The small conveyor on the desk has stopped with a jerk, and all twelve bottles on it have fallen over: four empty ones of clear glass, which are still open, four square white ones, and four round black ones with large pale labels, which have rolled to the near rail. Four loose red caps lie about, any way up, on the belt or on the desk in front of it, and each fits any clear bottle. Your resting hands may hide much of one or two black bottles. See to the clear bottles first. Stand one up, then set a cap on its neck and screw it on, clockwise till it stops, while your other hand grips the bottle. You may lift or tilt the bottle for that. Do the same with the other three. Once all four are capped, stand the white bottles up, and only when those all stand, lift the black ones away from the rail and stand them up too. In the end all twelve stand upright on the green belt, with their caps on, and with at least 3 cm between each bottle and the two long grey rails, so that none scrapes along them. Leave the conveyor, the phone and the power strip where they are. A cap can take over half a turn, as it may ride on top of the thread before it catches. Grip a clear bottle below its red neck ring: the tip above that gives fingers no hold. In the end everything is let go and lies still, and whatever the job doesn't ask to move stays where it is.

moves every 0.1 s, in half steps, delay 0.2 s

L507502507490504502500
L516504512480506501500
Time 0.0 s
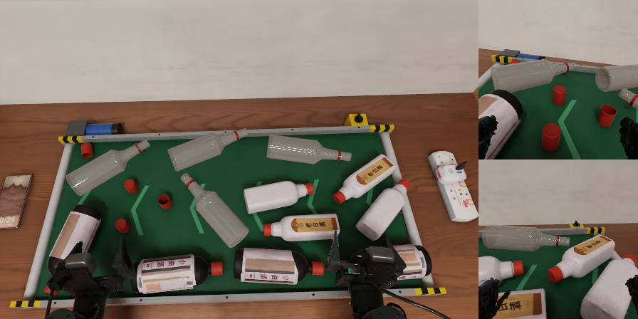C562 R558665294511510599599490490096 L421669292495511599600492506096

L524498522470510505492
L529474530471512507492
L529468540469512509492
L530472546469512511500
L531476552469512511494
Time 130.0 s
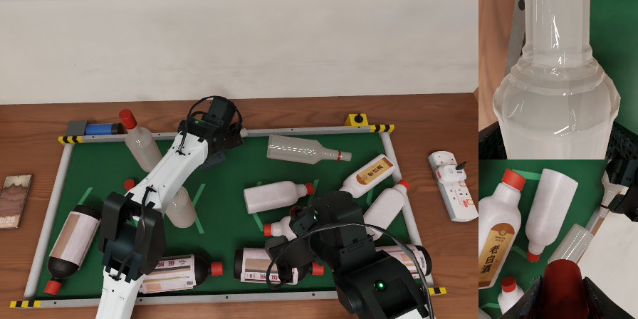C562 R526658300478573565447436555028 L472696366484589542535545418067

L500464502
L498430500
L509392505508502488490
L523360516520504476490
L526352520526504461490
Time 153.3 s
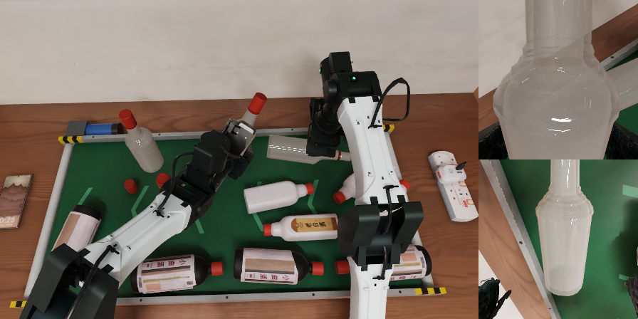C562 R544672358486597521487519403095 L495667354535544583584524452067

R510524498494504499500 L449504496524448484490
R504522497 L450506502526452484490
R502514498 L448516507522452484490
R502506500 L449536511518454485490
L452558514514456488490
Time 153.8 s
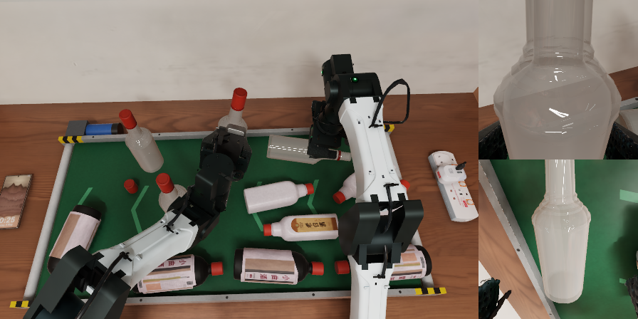C562 R545674357486597519485517403095 L490659354518518597597514479067

L450582516512456488490
L448592517510456488490
L457608511501466496490
L470612503494476503490
L481602497493484505490
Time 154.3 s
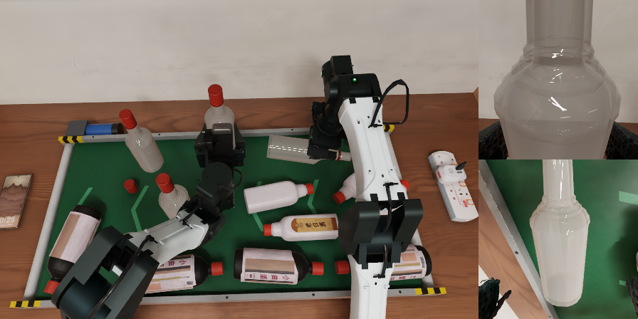C562 R546675357486597518485516403095 L484658358499496600600499501067

L485592494491488506490
L487586492489488508490
L488582492489490508490
L488580492489490506490
L488578490489492508490
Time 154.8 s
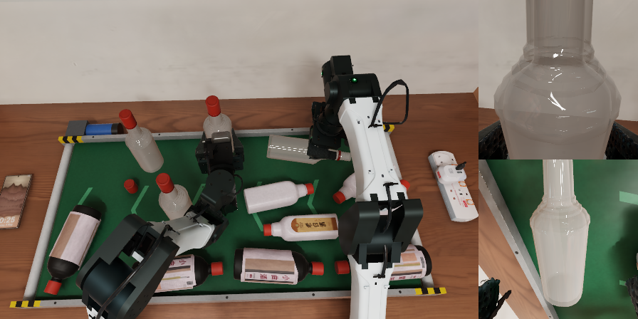C562 R546675357486597518485516403095 L482666359494494600600498506067

L488578490491492506490
L490578489489492508490
L490582489487492508490
L488576490489492508490
L488568490489492508490
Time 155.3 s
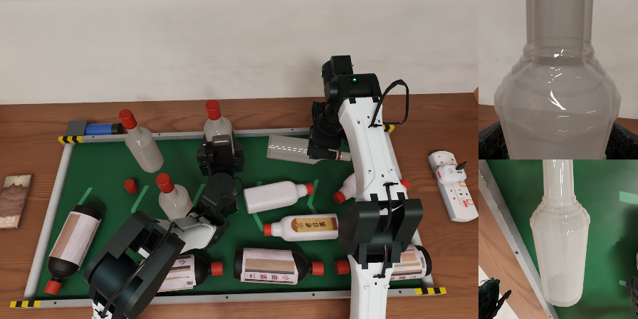C562 R546675357486597518485516403095 L482670360494494600600497506067

L488564488489492508490
L488562488489492508490
L488562488489492508490
L488562488489492508490
L488556490489492508490
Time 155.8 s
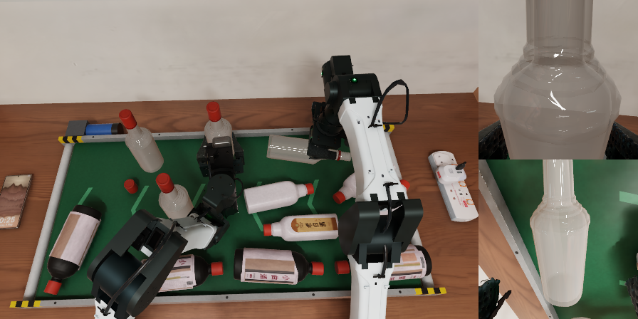C562 R546675357486597518485516403095 L482671360493494600600497507067

L490538491493494505490
L495514495
L497508496
L499508496
L500508498
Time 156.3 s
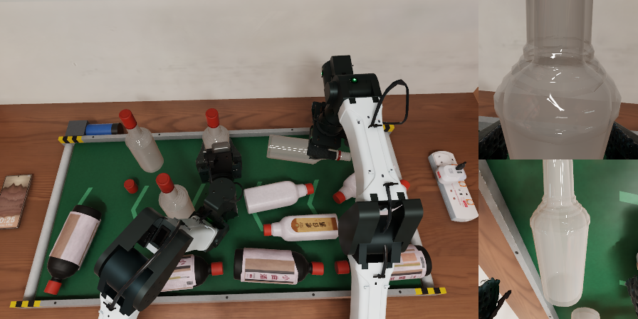C562 R546675357486597518485516403095 L480678359490497599599500510067

L500506498
L502506498
L500506498
L500506498
L500506498
L500506500
L500506498
L500506498
L500506500
L500506500
L502506500
L500506500
L500506500
L500506500
L500504500498500500528
L500504500498500500528
L500504500498500500523
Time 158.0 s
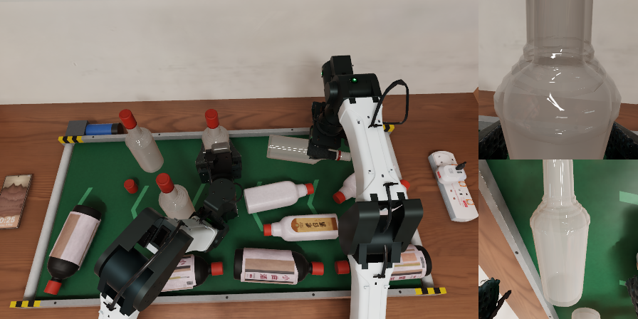C562 R546675357486597518485516403095 L480678358489497599599500511069

L502494502
L502494502
L502492502
R490516504 L505470493
R483534507 L508448485502502500500
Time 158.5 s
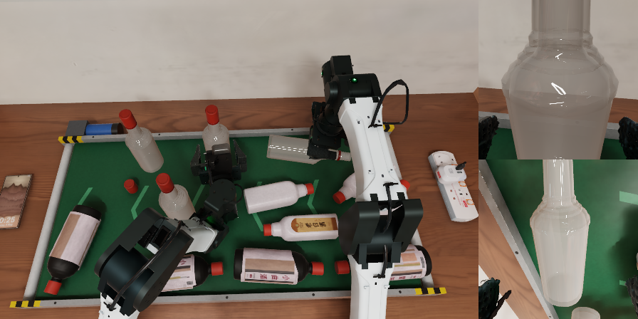C562 R546675357486597518485516403095 L480679358489499599599501511094

R481542505 L510416472
R482534503 L511380466509500494500
R480522503 L507374468511500492500
R478522504 L507380466511498492500
R478524504 L506392463507498495500
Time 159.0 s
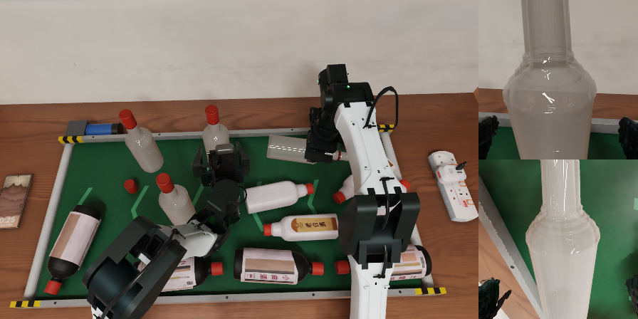C562 R546684359486597518484516403095 L482673354491502600599504509094

R480528503 L507394458507498495500
R480530503 L501384467505498493500
R480532503 L492378479501496492500
R480536503 L488372490502494489500
R480542501 L480356503505492481500
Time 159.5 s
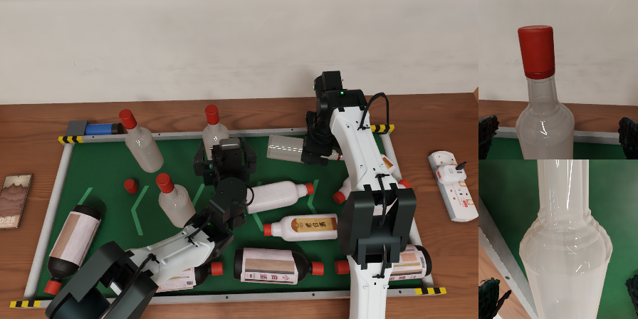C562 R544689361486597520484517403095 L485659348491505599599507509094

R482544503 L469352511502492477500
R482546501 L465362512502492475500
R483540497493500497500 L446372515501490471500
R485538494493500497500 L429386514497490470500
R487536494491500497500 L427394512497492470500
